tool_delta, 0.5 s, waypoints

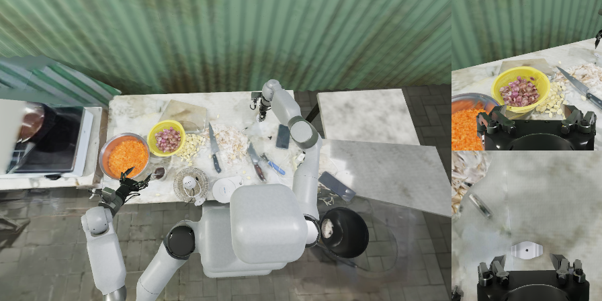R 197 1274 640, -6 100 1, 8 -1 100, 71. L -404 1034 241, 28 57 77, 94 1 -35, 88. Camera 1308, -1 95 31, 100 1 0

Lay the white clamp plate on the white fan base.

R504500526501501500501
